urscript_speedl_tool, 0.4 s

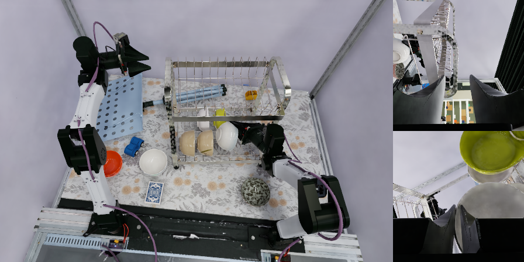R 167 769 508, -51 23 83, -21 90 -38, 10. L -159 540 600, 98 -3 20, -4 -100 3, 37. Camera 954, 2 85 52, 100 -2 0

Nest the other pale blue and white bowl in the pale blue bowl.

speedl(in_tool([0.000, -0.001, 0.001, 0.01, 0.00, 0.00]), a=5) # right
rq_move(255) # right
speedl(in_tool([0.001, -0.001, 0.000, 0.00, -0.01, 0.00]), a=5) # left
rq_move(144) # left
